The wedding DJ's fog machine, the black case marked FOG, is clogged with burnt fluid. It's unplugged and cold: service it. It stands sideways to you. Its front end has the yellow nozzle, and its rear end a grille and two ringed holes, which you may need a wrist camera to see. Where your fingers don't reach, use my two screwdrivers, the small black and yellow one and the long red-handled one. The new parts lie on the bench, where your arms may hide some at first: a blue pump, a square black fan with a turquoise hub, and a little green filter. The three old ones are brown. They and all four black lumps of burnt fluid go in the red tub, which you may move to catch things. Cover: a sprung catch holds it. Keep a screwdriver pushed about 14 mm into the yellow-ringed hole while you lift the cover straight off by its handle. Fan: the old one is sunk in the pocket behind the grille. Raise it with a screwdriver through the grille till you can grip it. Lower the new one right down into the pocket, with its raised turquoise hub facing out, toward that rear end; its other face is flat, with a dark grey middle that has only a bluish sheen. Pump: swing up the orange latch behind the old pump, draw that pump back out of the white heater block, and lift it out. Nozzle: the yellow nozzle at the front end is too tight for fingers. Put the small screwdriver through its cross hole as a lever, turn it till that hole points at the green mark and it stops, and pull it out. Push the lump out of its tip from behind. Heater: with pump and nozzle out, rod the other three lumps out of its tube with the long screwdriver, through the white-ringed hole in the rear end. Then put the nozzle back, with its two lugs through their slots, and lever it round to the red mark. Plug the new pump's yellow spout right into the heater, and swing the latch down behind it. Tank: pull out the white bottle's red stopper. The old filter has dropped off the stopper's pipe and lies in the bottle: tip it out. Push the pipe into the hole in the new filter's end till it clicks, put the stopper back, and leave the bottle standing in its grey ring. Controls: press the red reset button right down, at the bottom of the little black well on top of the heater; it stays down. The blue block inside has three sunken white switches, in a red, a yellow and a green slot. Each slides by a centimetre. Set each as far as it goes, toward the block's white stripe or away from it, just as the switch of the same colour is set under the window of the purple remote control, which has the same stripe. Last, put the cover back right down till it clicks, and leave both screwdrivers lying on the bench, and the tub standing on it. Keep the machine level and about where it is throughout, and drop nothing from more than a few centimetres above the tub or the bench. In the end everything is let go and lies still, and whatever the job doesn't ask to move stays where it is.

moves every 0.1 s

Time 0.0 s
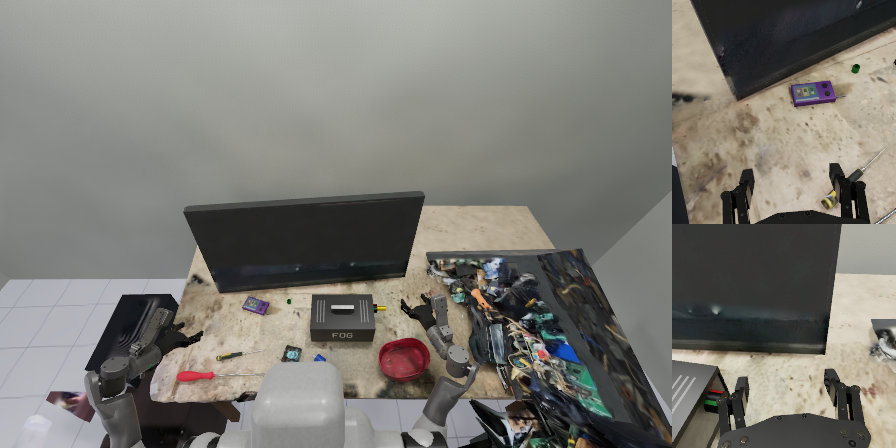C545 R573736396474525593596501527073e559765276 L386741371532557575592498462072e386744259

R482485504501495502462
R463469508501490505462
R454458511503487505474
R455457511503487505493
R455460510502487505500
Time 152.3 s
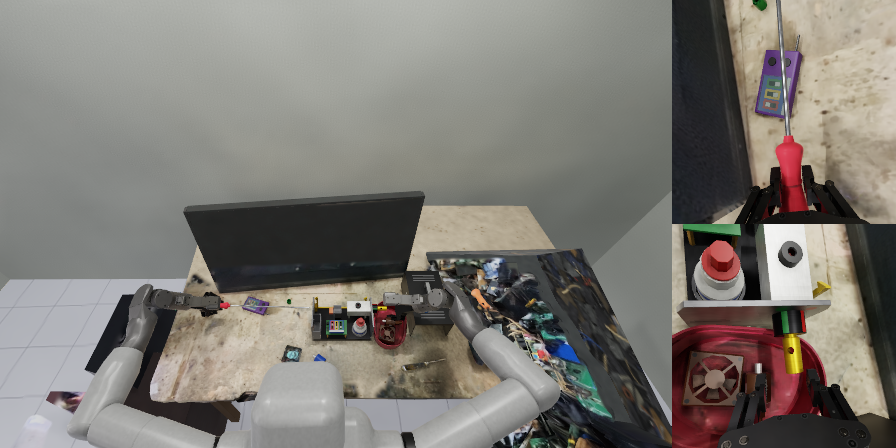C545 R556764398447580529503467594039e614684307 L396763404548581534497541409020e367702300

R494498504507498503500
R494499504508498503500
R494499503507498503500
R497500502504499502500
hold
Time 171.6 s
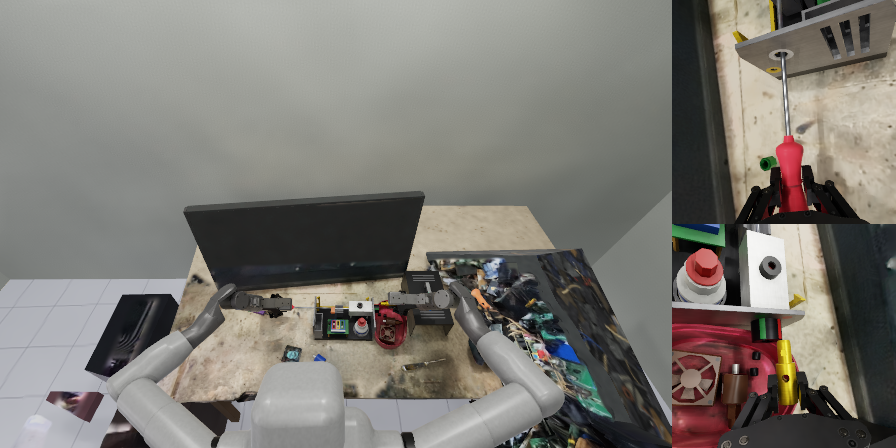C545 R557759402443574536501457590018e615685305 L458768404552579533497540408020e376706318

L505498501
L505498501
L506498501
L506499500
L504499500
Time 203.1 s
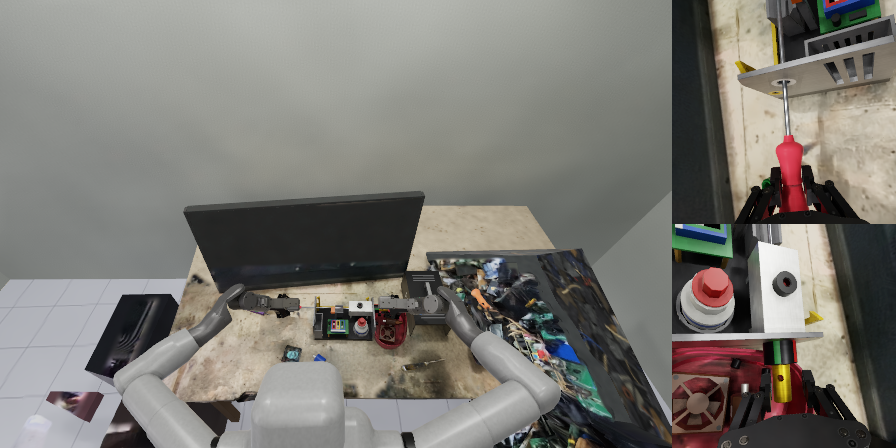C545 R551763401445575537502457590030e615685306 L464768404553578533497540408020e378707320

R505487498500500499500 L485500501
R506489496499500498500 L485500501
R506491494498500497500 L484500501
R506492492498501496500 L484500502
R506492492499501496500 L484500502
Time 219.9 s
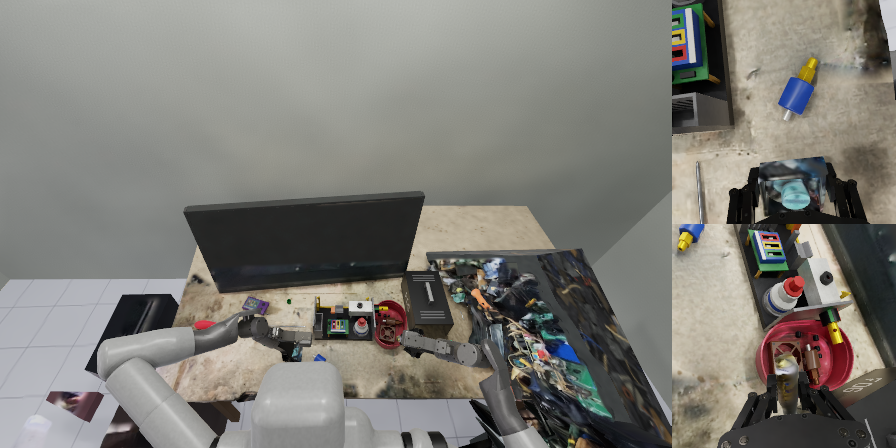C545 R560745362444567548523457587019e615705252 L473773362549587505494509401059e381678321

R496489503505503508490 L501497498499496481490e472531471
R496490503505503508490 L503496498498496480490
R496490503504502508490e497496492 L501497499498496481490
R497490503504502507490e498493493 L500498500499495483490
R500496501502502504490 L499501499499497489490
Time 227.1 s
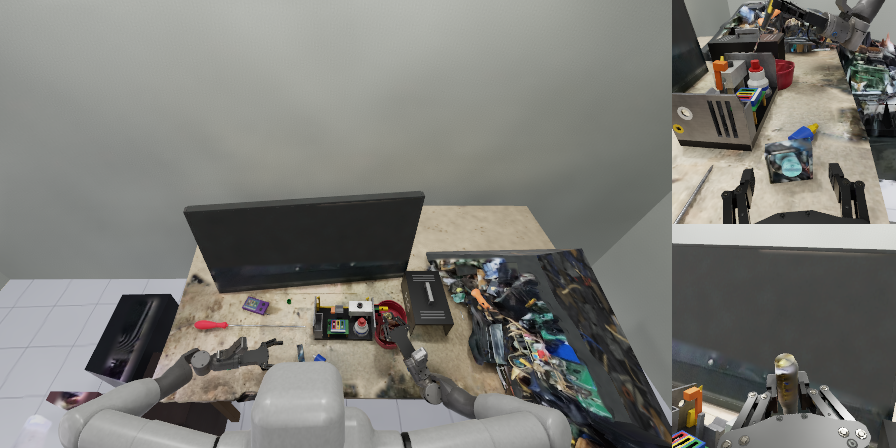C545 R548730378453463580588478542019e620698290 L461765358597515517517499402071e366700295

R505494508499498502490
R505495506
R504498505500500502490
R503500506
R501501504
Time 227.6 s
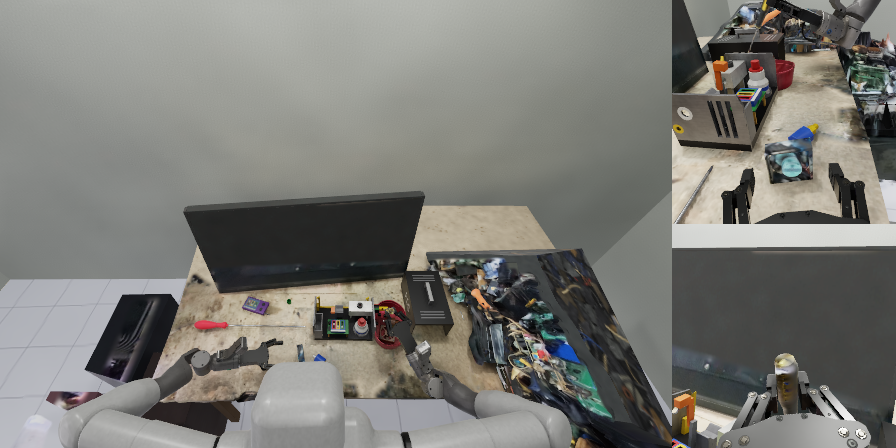C545 R550729381453463580588481543019e620697290 L461765358597515517517499402071e366700295

R500503503
R499504503
R499504502
R499502500
hold
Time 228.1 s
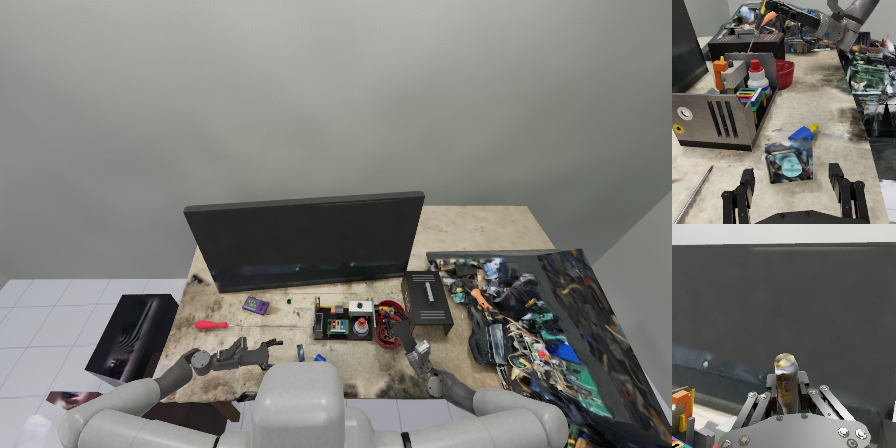C545 R550731382453463580588481543019e619698292 L461765358597515517517499402071e366700295

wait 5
R499500501
R498501502
R499503503
R500505503
R500505503
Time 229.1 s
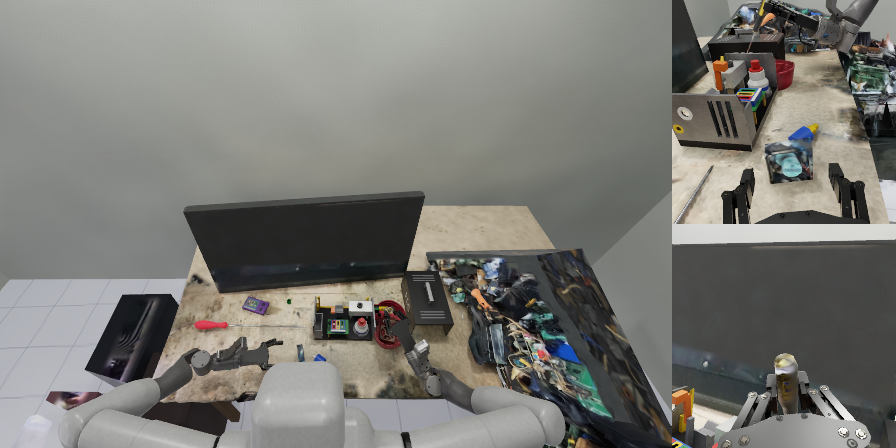C545 R550732383453463580588481543019e619699294 L461765358597515517517499402071e366700295

R500505503
R500503502
hold
hold
hold
R500503501
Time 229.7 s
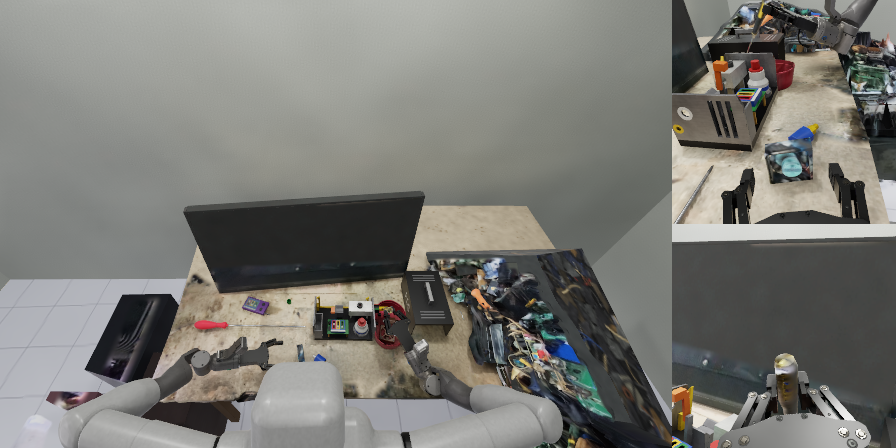C545 R550733384453463580588481543019e618699295 L461765358597515517517499402071e366700295

R500505503
R499505503
R500505503
R500506503
R500505503
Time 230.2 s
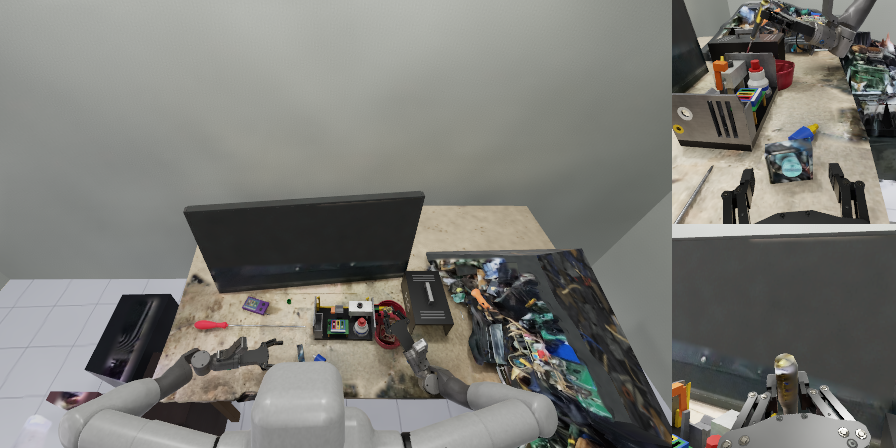C545 R550736385453463580588481543019e618701298 L461765358597515517517499402071e366700295

R499503501
hold
hold
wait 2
R501502507494499500490
R501504515489499500490
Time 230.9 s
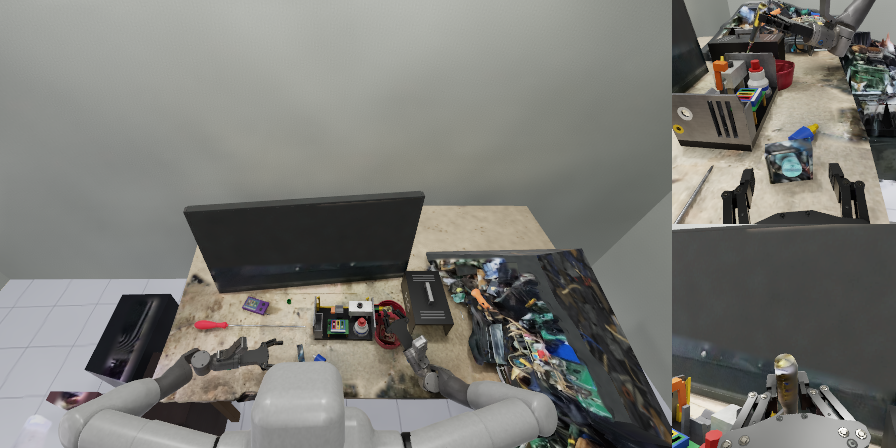C545 R550737387453466581588483544019e617700298 L461765358597515517517499402071e366700295

R500500516488500500490
R499499516488500501490
R499496516486500501490e505494478
R499494516485500500490e506494473
R501495516484500501490
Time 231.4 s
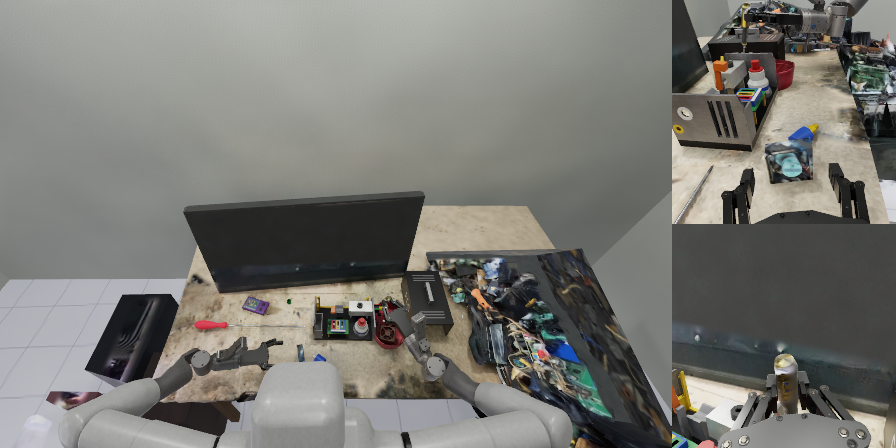C545 R550738396453487587588495547019e620696291 L461765358597515517517499402071e366700295

R501496516484500501490
R500497517484500500490
R500498517484500500490
R500499517484500500490
R500500517484500501490
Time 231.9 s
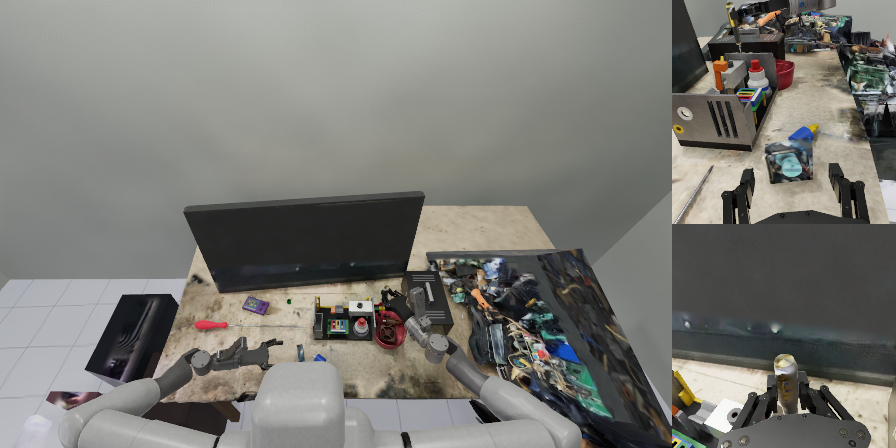C545 R550737405453513587588510546019e620693286 L461765358597515517517499402071e366700295

R500501517484500501490
R500502518484499500490
R500504518484499500490
R500505517484500500490
R500506517484500500490
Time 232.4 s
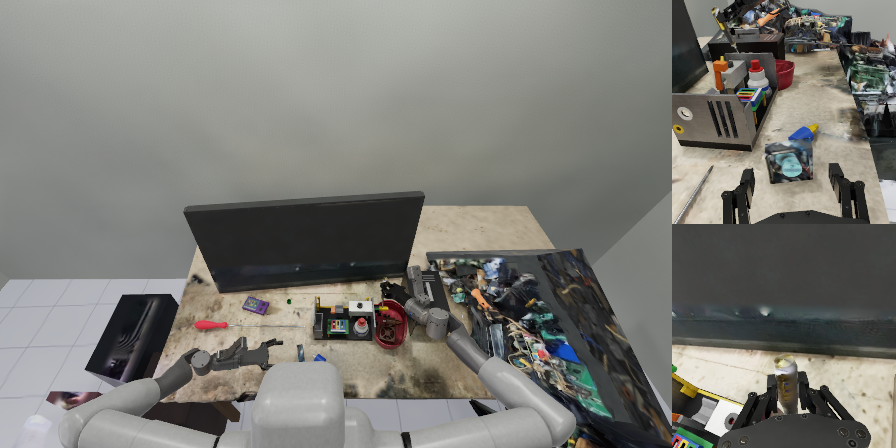C545 R550740414452541578588526540019e619691294 L461765358597515517517499402071e366700295

R500507516483500500490
R500508516484500500490
R500509516484500500490
R500509514485499500490
R500508512487499500490
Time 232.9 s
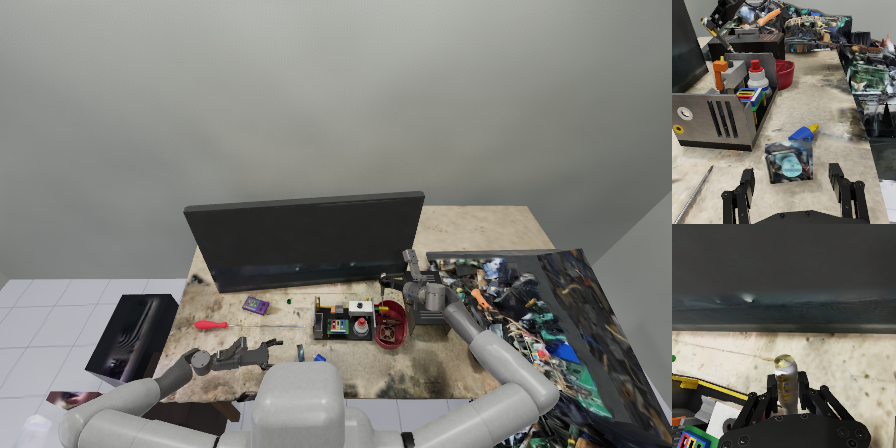C545 R550745421452561563587537531019e614687307 L461765358597515517517499402071e366700295

R501504507493500500490
R501504506494501500490
R501505507493501501490
R500505507493500500490
R500503504496500500490
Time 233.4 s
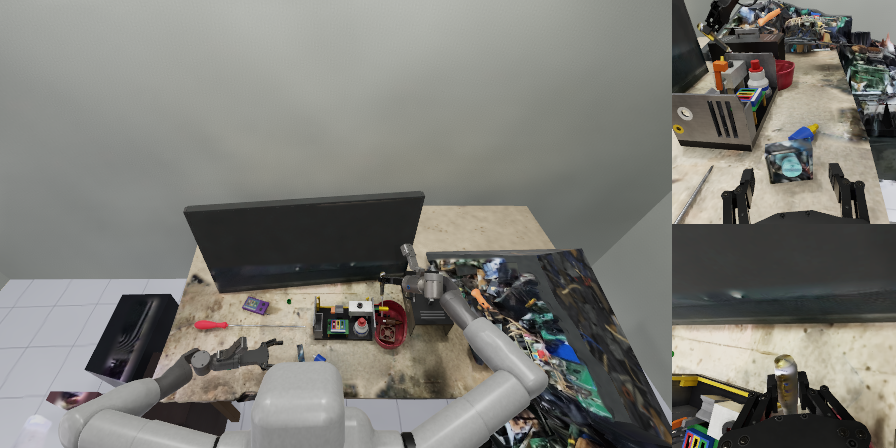C545 R550748423452568555587541527019e611686313 L461765358597515517517499402071e366700295

R500502504497500500490
R501503505495500500490
R501504506494500500490
R501504506495501500490
R501502505
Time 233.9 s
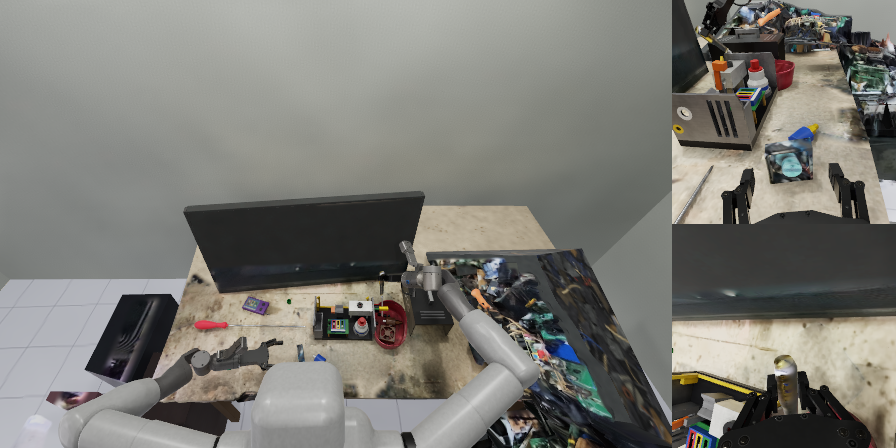C545 R550749425451573548587543523019e608685317 L461765358597515517517499402071e366700295

R501501503
R501501502
R501501502
R501501502
R501501502
R501501502
R501501502
R501501502
R501501502
R501501502
R501501502
R501501502
R501495498507500500490
R501488495514500500490
R501484492517501501490
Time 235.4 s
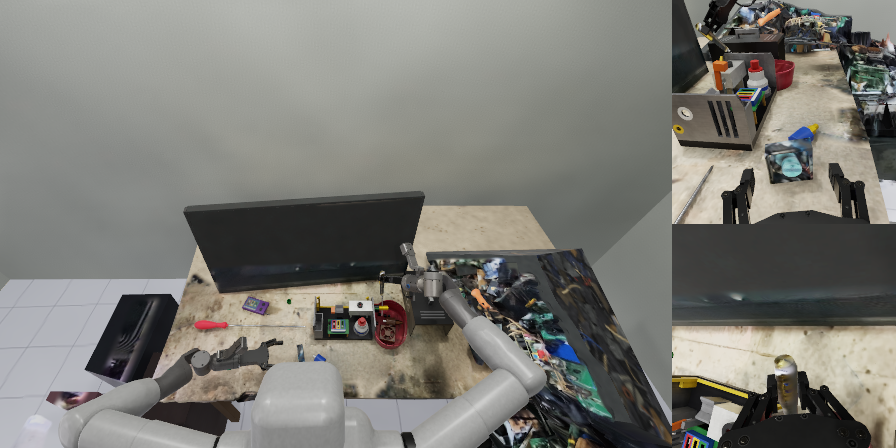C545 R550746424452566558587540528019e611686313 L461765358597515517517499402071e366700295

R500482492516501501490
R498484495510500500490
R498485501505499500490
R498482506504499500490
R499481507503500501490
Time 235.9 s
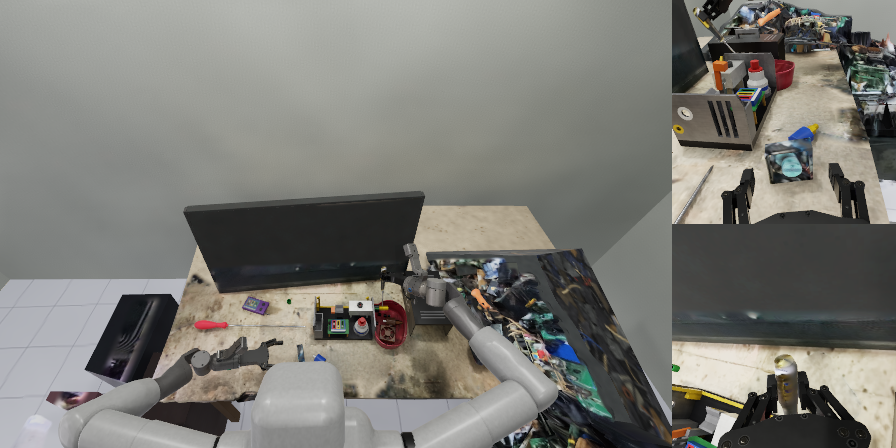C545 R550738424452557567587535533019e614686307 L461765358597515517517499402071e366700295

R500479504506500500490
R500478500509500500490
R497475490508498498490
R493472483505496496490
R487469474499493492490
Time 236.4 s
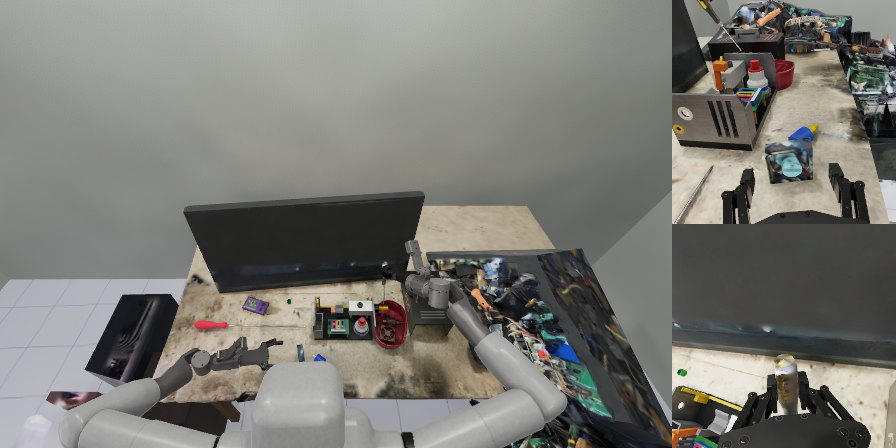C545 R550728422452551571588529539019e616686302 L461765358597515517517499402071e366700295

R483471467493491488490
R480484467492490488490
R481499469493490489490
R487507477495493492490
R488511479495494492490
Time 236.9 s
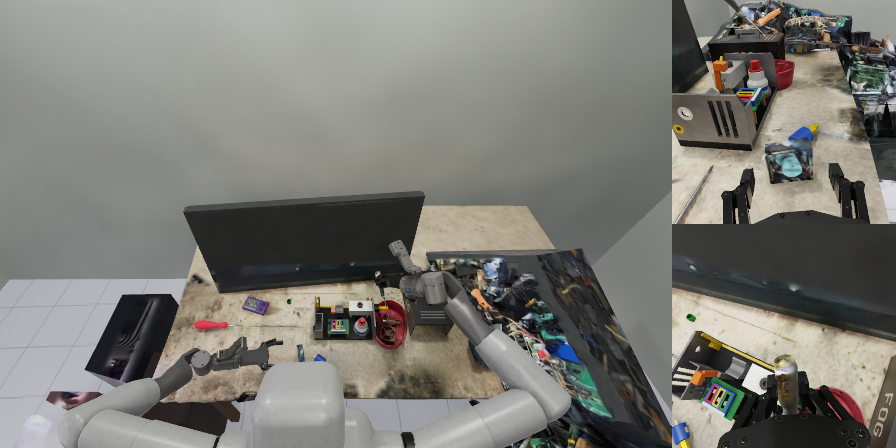C545 R542725406455570556586516549019e616682302 L461765358597515517517499402071e366700295

R487519475493493491490
R485520475493493492490
R487521476494493492490
R487524475493492491490
R487526474493493490490
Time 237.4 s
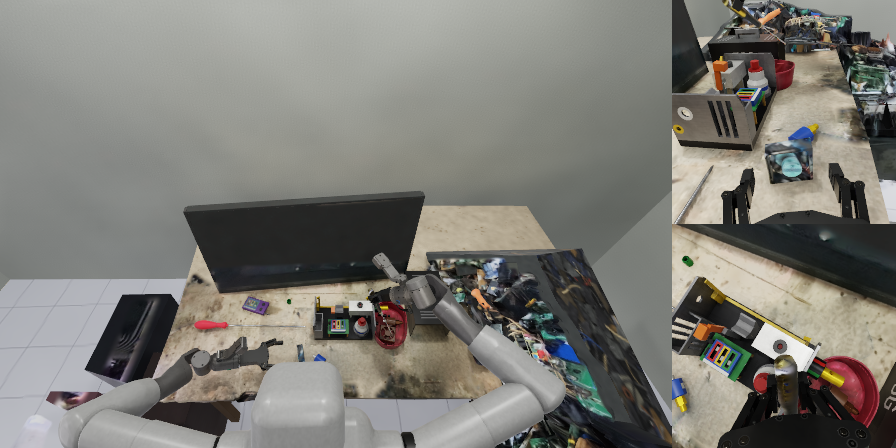C545 R537734396460581543582510557019e614680305 L461765358597515517517499402071e366700295

R487527474493493491490
R487528474493492491490
R488529474493493491490
R491519482495495494490e492487508
R492519482495495494490e491484509
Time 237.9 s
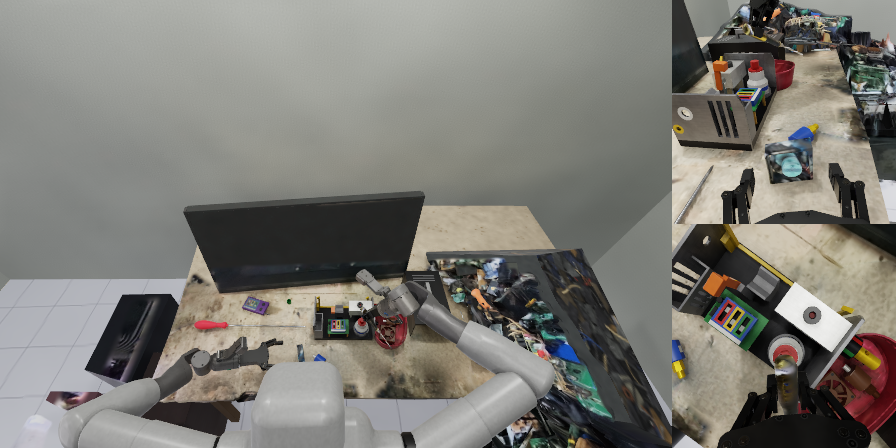C545 R532747384469590530576505564019e610677311 L461765358597515517517499402071e366700295

R491521480495494492490
R488527474493493491490
R493518482495495494490
R493519482495495494490e486486512
R491524479494495493490e480481517
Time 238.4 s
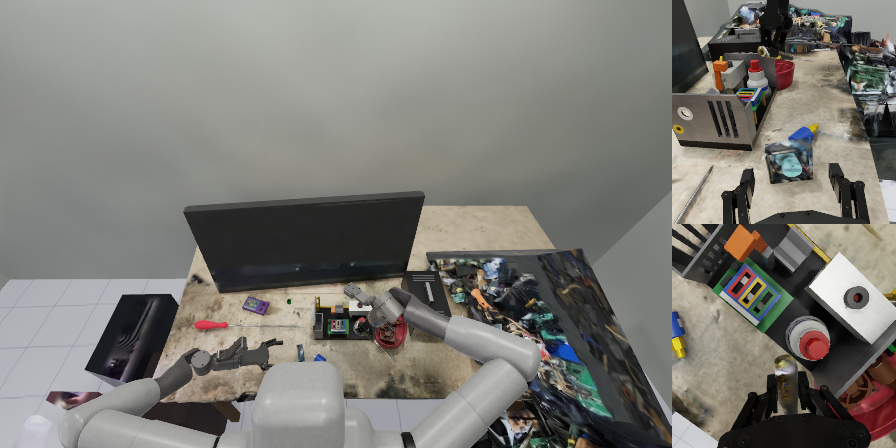C545 R527758375479596518571502571019e603671319 L461765358597515517517499402071e366700295

R489527474493493491490
R495517483496495494490
R493518482495495494490
R491524478494494492490e473490521
R489528474493493490490e466490525
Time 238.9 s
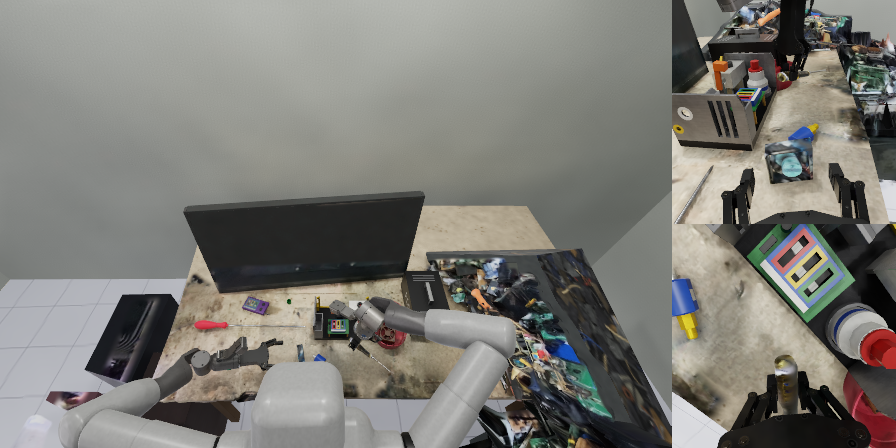C545 R522769365491599507563500578019e592666328 L461765358597515517517499402071e366700295

R496517485496496494490
R495518486496496495490
R493524481494495493490
R493521481494495493490
R497516491497498496490e482501511
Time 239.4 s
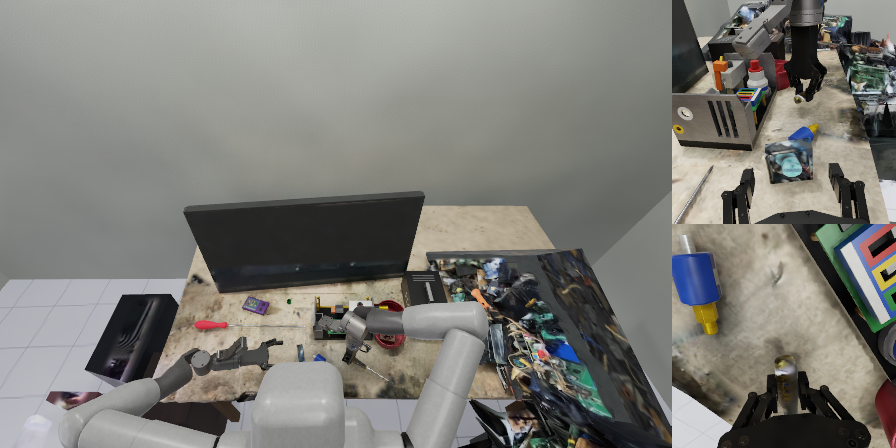C545 R519778357501600500557500582019e581666336 L461765358597515517517499402071e366700295

R500515497
R501516497
R501516497
R501510499499500500514
R501503499499500500513
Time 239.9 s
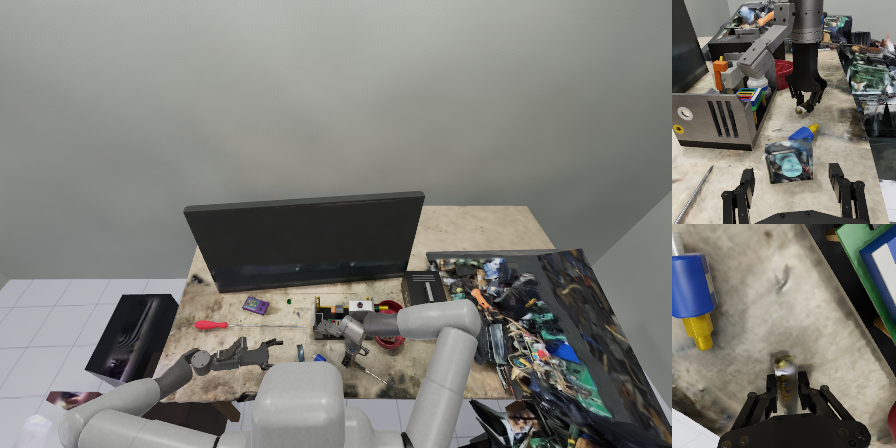C545 R519784357501600499557500582020e579669339 L461765358597515517517499402071e366700295

R501500499500500500510
hold
R500490499
R500481499
R490473500503500504516
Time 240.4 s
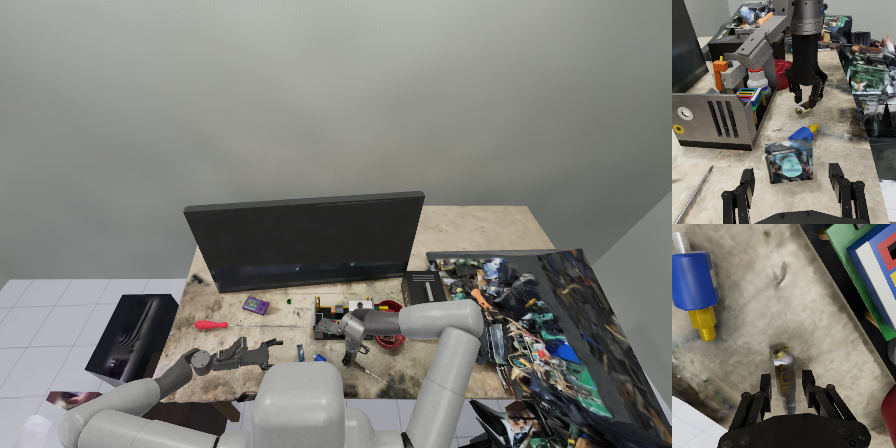C545 R518779357501600500557500582033e580666337 L461765358597515517517499402071e366700295

R480470499506500508516
R473476499508500511511
R470484498509500513500
R471492496508500512500
R475497496507500510500
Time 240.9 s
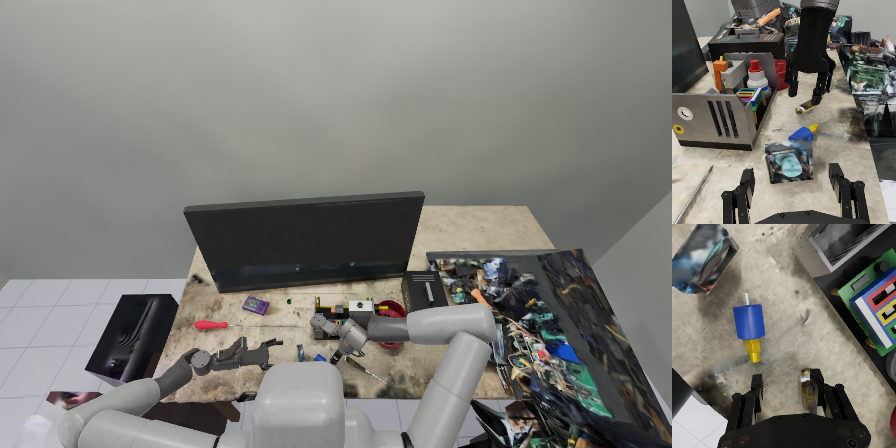C545 R504771357481597514558499581046e584664333 L461765358597515517517499402071e366700295

R479500496506500508500
R489501496503500505500e506511502
R491500496502500504500e506511501
R490500497502500505500
R489500497502500504500
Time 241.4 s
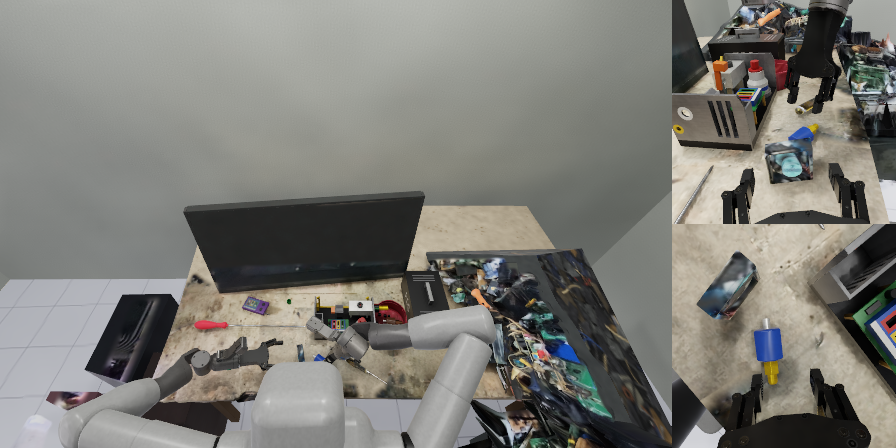C545 R498770357472594521558499581046e586668334 L461765358597515517517499402071e366700295

R492501497502500503500
R492501497502500503500
R493501497501500503500
R493500497501500503500
R493500497502500503500
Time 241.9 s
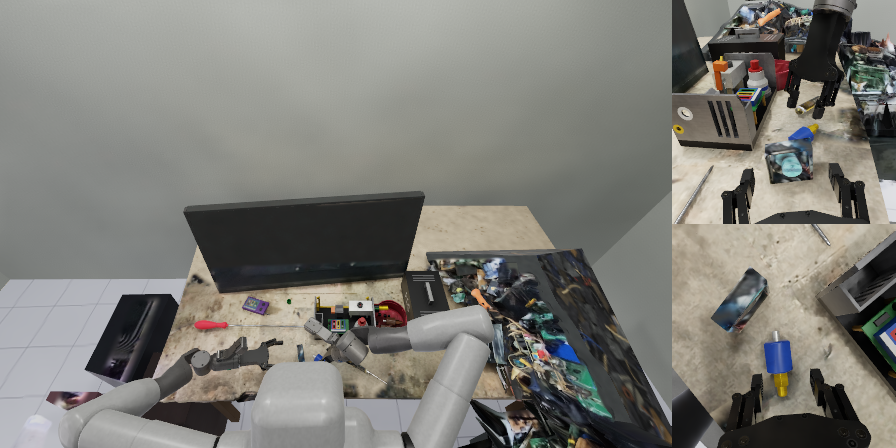C545 R494770356467591524559500581046e586670335 L461765358597515517517499402071e366700295

R496500498
R499501497
hold
hold
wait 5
R500510499500499500500
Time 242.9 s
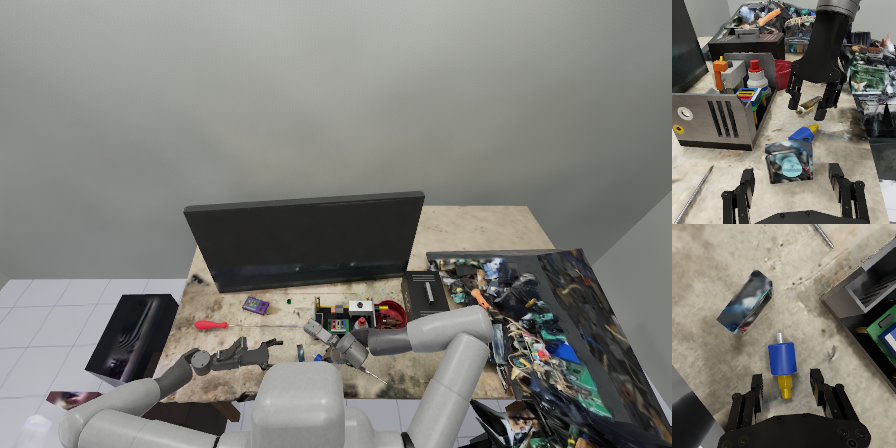C545 R493770356466591525559500581046e586670335 L461765358597515517517499402071e366700295

R499520499500497500500
R500524497
R500521499
R500515499
R501511500
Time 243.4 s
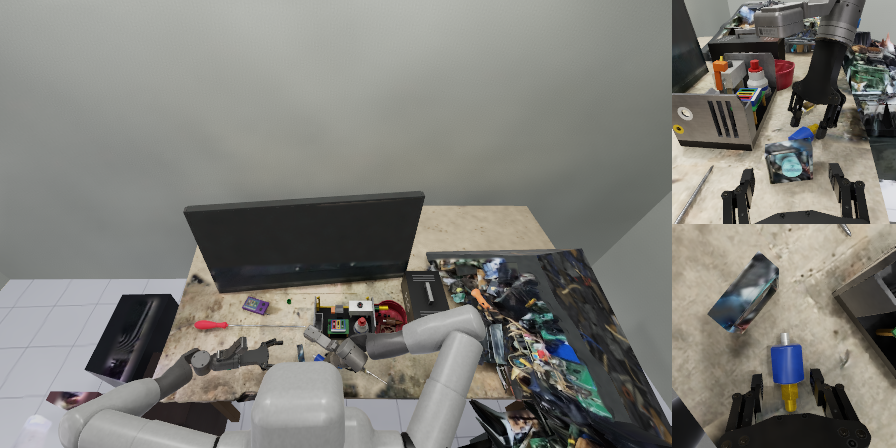C545 R493780355465591524557500583046e584676338 L461765358597515517517499402071e366700295

R501506501500500499460
R500503501500500499460e502507501
R500501501500501500467e503507500
R500501501499501501472
R501501501500500500472
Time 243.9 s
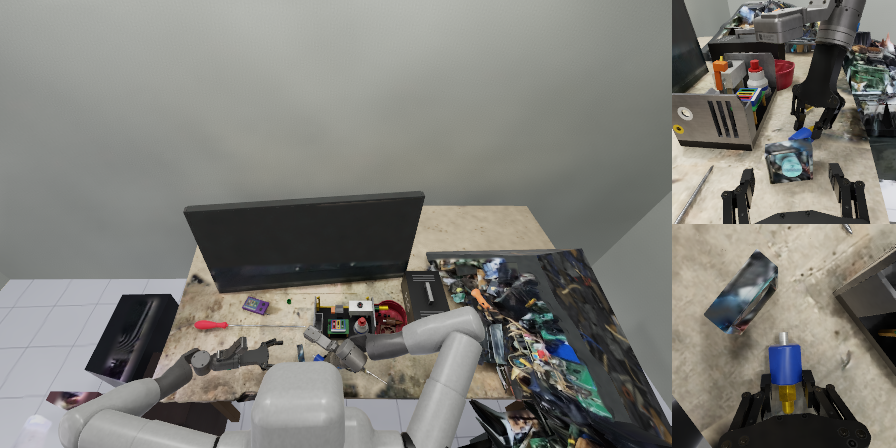C545 R493781355465590524557500582030e585677338 L461765358597515517517499402071e366700295

R501501501500500499472
R501489501
R501476501
R498464507502499502490
R498461512503498503490
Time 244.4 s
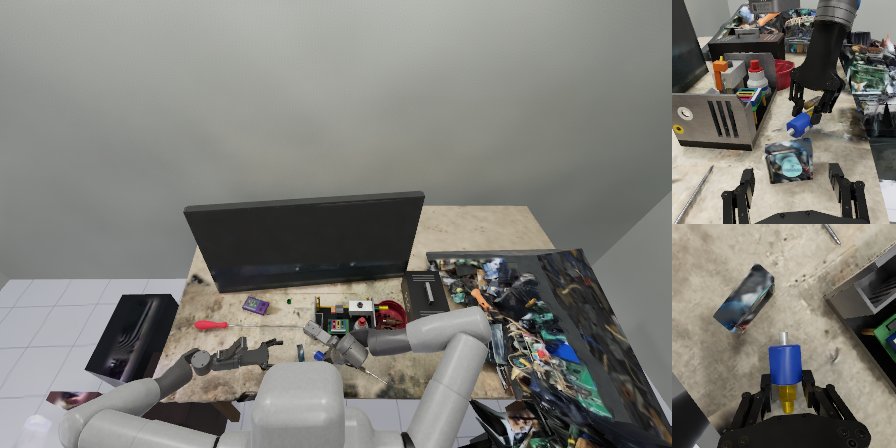C545 R493772356465591524556500583030e587672335 L461765358597515517517499402071e366700295

R498456520504496504490
R497451527505494505490
R499450535506494505490
R500451536506494505490
R502455538505493504490
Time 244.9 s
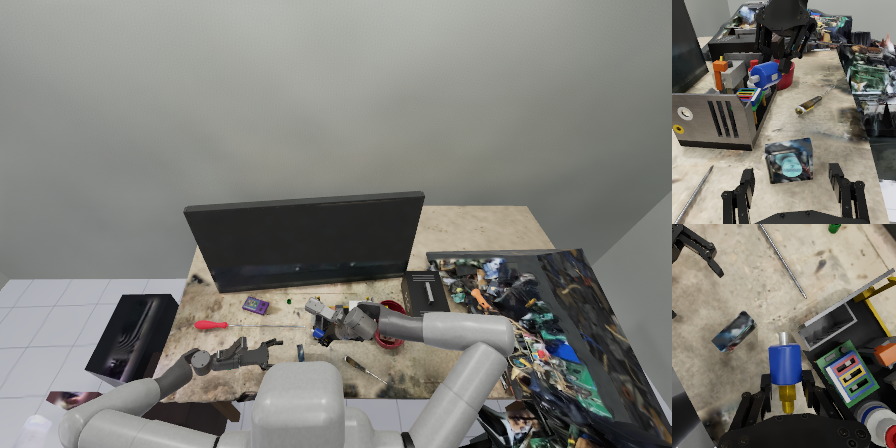C545 R493752368457587525547498588030e593666328 L461765358597515517517499402071e366700295

R504458540504492503490
R506467539503492502490
R507475536503492501490
R507481532502493500490
R508484533501492499490
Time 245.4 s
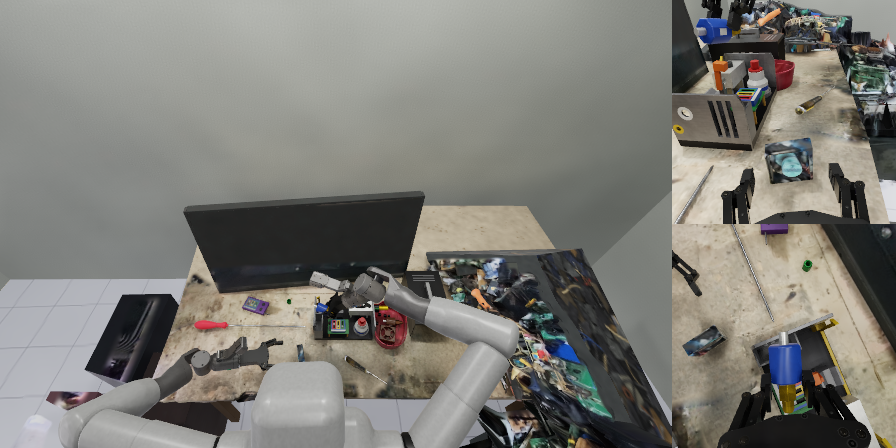C545 R496737386451585520530495595030e592664327 L461765358597515517517499402071e366700295

R510487535500490498490
R510490533500491498490
R512498532500491497490e483502513
R515505532499489497490e481506517
R514519523498491497490
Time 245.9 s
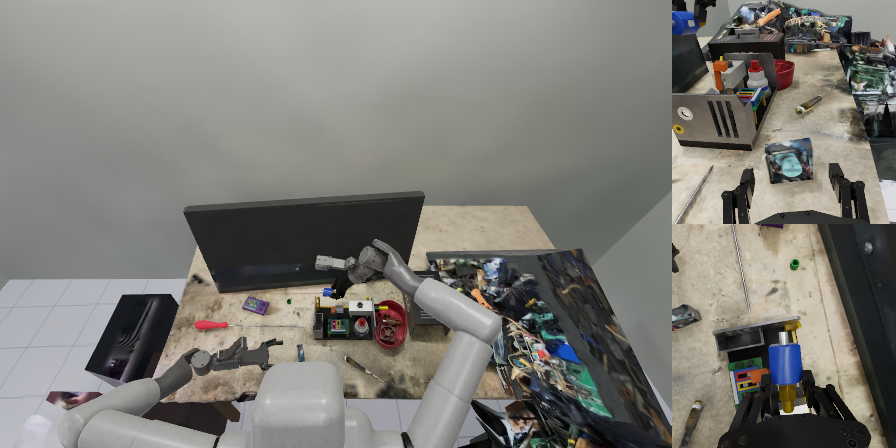C545 R501735400452587510512495599030e584663333 L461765358597515517517499402071e366700295

R514527514498494496490
R510526505497496497490
R507521503498498498490
R505518501499498499490
R504517499499498499490
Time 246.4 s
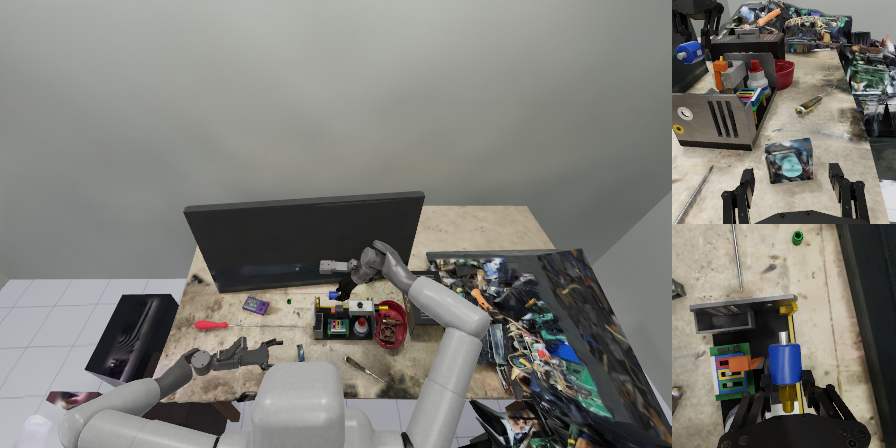C545 R507747404456590505505497600030e580667337 L461765358597515517517499402071e366700295

R504514500498498499490
R503511500
R503508500
R502507500500499499490
R502506500
